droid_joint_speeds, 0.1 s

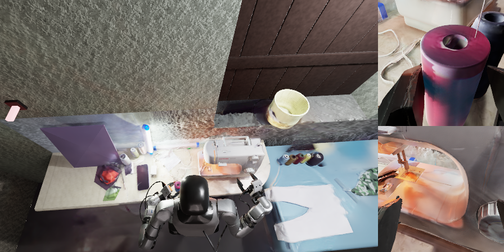R joints 15 -16 -71 -39 24 48 80, 170 -280 205, 89 38 -26, 38 -92 -4, 80. L joints 37 32 4 -26 -16 -13 -48, 143 94 86, 55 -80 -24, -82 -57 0, 51. Camera -91 40 1217, 50 -1 -86, 0 -100 1

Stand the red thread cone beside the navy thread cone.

[0.00, 0.00, 0.00, 0.00, 0.00, 0.00, 0.00, 0.00, 0.53, 0.30, 0.59, -0.58, -0.56, 0.17, -0.07, 0.36]
